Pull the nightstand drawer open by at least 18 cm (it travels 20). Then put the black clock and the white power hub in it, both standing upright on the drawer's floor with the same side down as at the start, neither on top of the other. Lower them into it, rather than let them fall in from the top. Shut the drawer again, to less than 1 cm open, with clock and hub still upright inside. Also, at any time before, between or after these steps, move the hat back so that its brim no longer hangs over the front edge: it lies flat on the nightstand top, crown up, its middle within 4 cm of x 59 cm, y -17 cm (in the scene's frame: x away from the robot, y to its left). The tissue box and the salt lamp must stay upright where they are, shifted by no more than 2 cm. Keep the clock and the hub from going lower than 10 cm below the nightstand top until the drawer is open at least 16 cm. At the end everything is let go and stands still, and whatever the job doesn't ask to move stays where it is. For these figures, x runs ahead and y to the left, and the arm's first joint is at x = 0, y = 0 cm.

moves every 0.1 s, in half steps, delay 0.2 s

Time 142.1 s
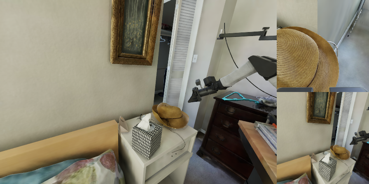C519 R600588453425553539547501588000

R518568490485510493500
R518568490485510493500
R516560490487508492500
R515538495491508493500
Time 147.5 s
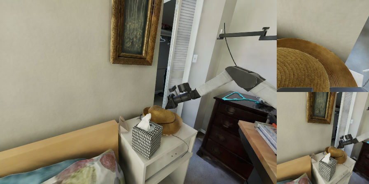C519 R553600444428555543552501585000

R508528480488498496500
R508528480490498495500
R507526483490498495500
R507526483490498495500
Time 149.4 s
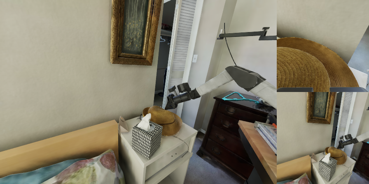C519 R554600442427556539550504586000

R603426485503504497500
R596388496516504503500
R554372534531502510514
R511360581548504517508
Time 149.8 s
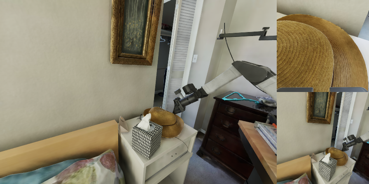C519 R570606424434571524551519584000

R486368611556504521507
R485388607553504519495
R486396606551506518508
R488396606553506518500
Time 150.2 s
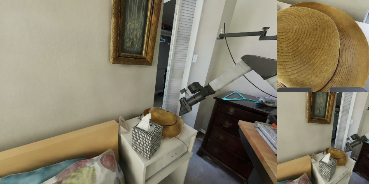C519 R573601421433571522550521584006

R486398605550506516500
R502390578546508516500
R517394543539508514500
R532410506527508512500
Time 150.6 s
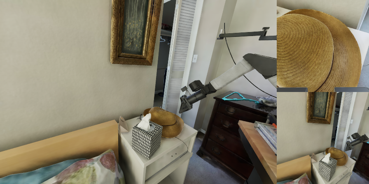C519 R575594428432567529550513586006

R545444476517512507523
R549470464511518502523
R551484457509522501512
R551482459507524502520
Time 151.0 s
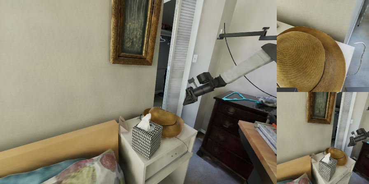C519 R582581424432563538553507584031

R549474464510526503521
R544472470510528505512
R529478486511522507500
R523484492511520507522
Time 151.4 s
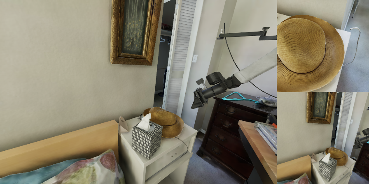C519 R592579413438566543561506579052

R520488495508518506522
R522490490506518506513
R516488492506516506500
R513490495506514506500
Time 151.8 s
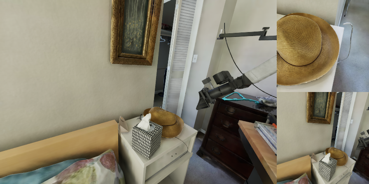C519 R597577409442566548566505575075

R510496499506512506500
R508498499506512504500
R508500499504510505500
R508498499505510507500
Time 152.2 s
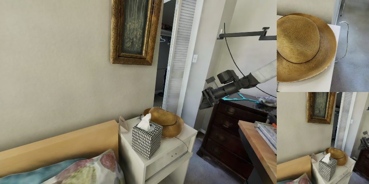C519 R599575406443565550569504572074

R508498497505510507500
R504500501504508505500
R500500506504508505500
R497502510504506505500
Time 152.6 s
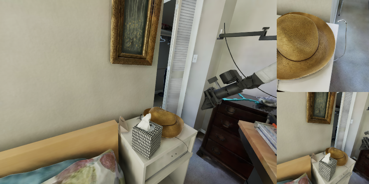C519 R601575405444565552570504571074

R496504508504506505500
R496502508504506505500
R494504508504506505500
R494500508504504505500
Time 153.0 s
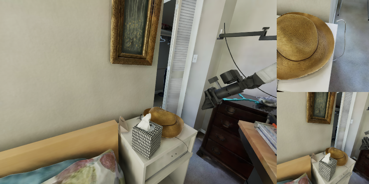C519 R601575405445565552571504570074

R493498511506502504500
R493498511506502504500
R494500506
R499504503
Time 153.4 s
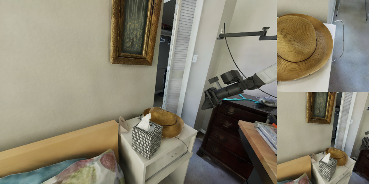C519 R601574406445563555573504569074

R500506500
R501508497
R501510496
R501506497
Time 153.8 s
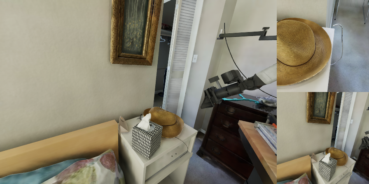C519 R601574407445562556573504568074

R501504497
hold
hold
hold
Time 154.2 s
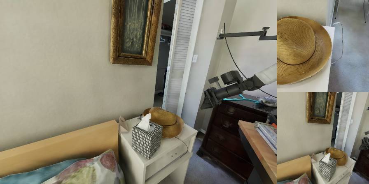C519 R601575406445562555573504568074

hold
hold
hold
hold
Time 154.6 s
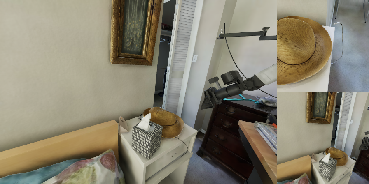C519 R601575406445562555573504568074

hold
hold
hold
hold
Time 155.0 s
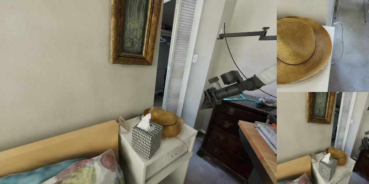C519 R601575406445562555573504568074

hold
hold
hold
hold
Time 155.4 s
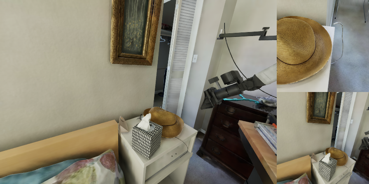C519 R601575406445562555573504568074

done
